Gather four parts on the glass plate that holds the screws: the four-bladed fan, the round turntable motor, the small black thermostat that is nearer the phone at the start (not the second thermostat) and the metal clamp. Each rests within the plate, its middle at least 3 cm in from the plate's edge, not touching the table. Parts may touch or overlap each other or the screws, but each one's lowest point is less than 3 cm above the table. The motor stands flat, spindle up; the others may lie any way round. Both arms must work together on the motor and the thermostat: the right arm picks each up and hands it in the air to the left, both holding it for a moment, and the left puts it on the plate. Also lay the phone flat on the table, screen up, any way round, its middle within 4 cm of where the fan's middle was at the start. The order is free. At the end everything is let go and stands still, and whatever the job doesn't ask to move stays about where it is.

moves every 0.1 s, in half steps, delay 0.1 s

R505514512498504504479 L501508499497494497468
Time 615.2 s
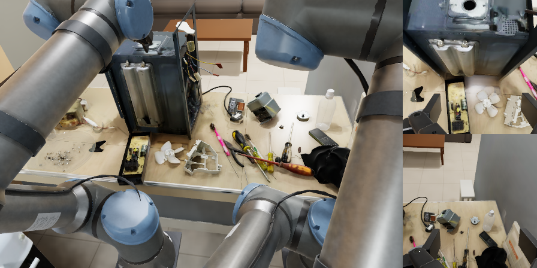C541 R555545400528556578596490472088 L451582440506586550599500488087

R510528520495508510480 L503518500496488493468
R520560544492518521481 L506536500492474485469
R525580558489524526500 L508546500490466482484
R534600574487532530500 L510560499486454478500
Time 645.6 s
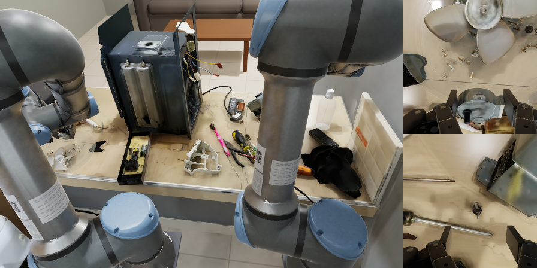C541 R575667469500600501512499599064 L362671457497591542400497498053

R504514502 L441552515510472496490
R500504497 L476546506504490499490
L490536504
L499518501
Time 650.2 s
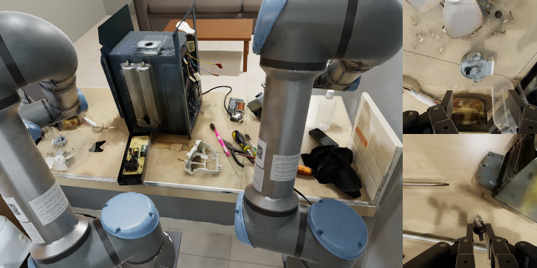C541 R575677469500600500515500599015 L352664460492588546402500482063

R500438500
R500468500
R501484501
hold
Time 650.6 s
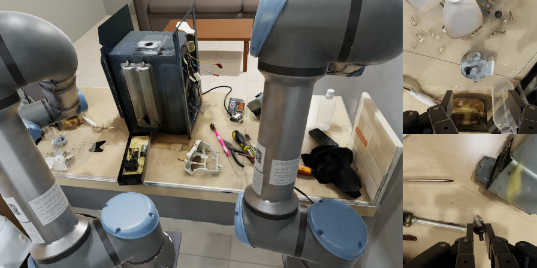C541 R575667469500600500515500599015 L352664460492588546402500482063

hold
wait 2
R481496493500496506490 L520498495496502498469
R461492484501492513490 L537496491492506494469
R421486466503486524490 L578492479484514488469
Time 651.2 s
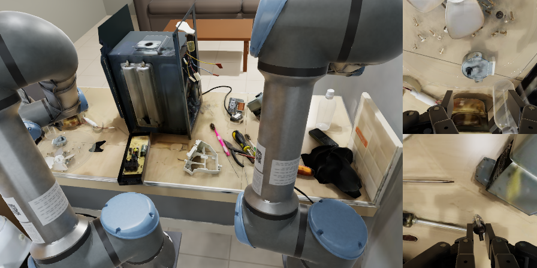C541 R573666468498600500513500599015 L353664459493589545401500483055

R396482453507484532490 L604490472477520483484
R374478441513482539490 L629484465474524480500
R369478438518480541490 L637484464473526479500
R366478435526482541490 L640484461474526475500
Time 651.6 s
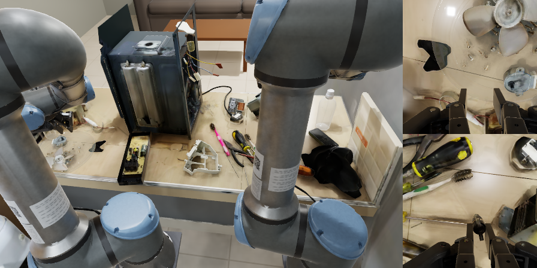C541 R554663460477597504503496600015 L372661454507594532401510495032

R369478435533484540490 L641484462474526475500
R369478432540488539490 L638482462476526473500
R372478432543492536490 L639480464476528473500
R370480433537494532490 L637480464479526471500
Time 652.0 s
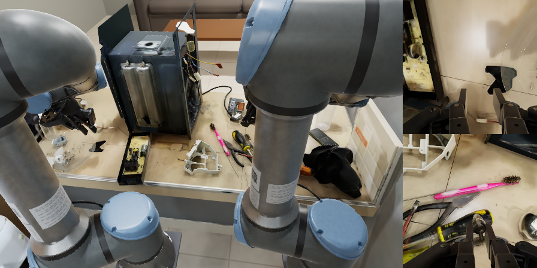C541 R530659448452585521497475597015 L398658447527595513404526508032

R365482436530494527490 L639480464479526471500
R360484443516494521490 L639480464480526469500
R356486447505496517490 L641480462482526468500
R355494455494496511490 L637480464483524467500
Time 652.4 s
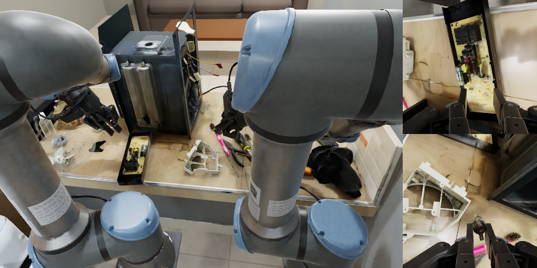C541 R505655437438572532499458591015 L424654440546589495413546519032

R352502461488496508490 L638480462483524467500
R360514475489496502490 L632488462485522468500
R366522486491498502490 L625494463487520471500
R401526495 L592508471493512480500
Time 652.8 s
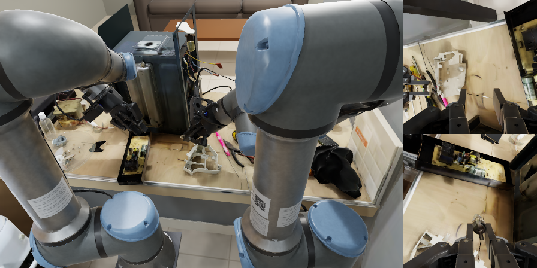C541 R479656430435571527499464593015 L449651433562576479428565525032

R429524499 L564518478495506488500
R467514502 L528516489
R484508501 L512508495
hold
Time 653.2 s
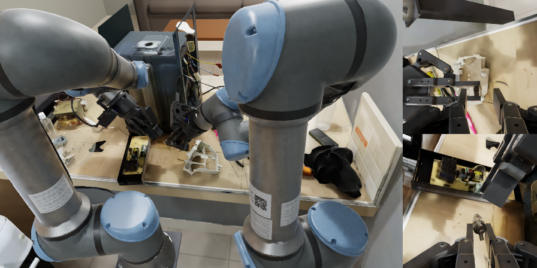C541 R467660430434571526499465594015 L459653430566571474434571526032

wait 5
L513514494
L526528487
L532532485
L529526487
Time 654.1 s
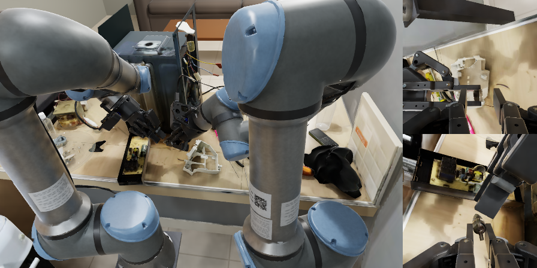C541 R467660430434571526499465594015 L462656429566571474434571526032

L517514492
L507506496
hold
hold
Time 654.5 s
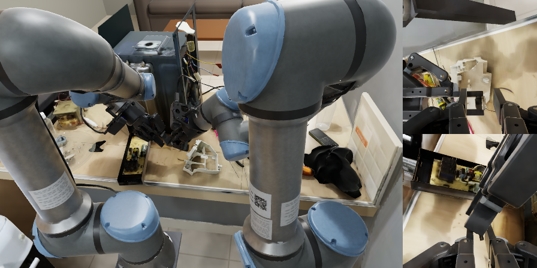C541 R467660430434571526499465594015 L465658427566571474434571526032

L500500500500500500468
L500500500500500500468
L500500500500500500469
L500500500500500500484
